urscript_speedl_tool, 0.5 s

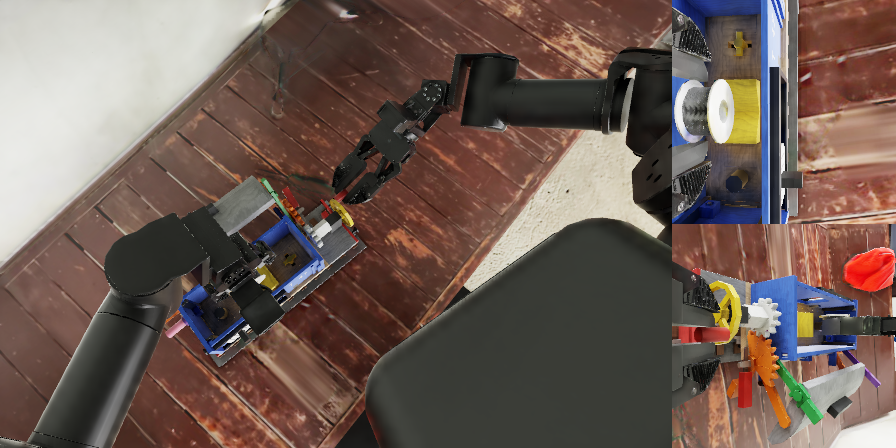R 17 819 292, -66 51 -56, -64 1 77, 14. L -166 803 125, -1 100 0, -77 -1 -64, 54. Camera 953, 0 96 27, 100 0 0

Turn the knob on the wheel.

speedl(in_tool([0.000, 0.000, 0.000, 0.00, 0.00, 0.00]), a=5) # right
rq_move(255) # right
speedl(in_tool([0.001, 0.002, 0.055, 0.00, 0.00, 0.00]), a=5) # left
rq_move(213) # left
